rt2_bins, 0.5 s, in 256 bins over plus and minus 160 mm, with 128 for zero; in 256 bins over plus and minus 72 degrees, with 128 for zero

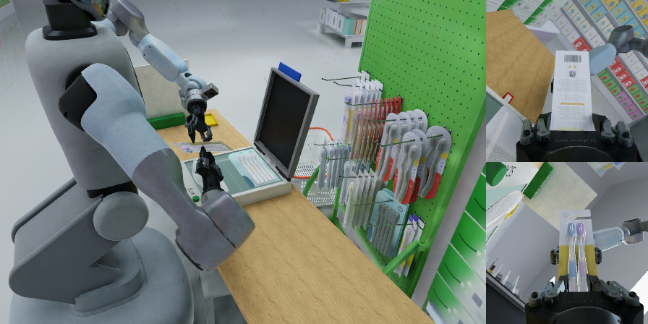R 292 6 650, 25 93 26, -67 -2 74, 26. L 288 43 647, -29 -91 -30, -67 -3 74, 62. Camera -36 -909 1229, 38 75 -54, 89 -45 0

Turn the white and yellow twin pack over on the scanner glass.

0 129 128 128 128 128 128 255 128 128 128 128 128 128 68
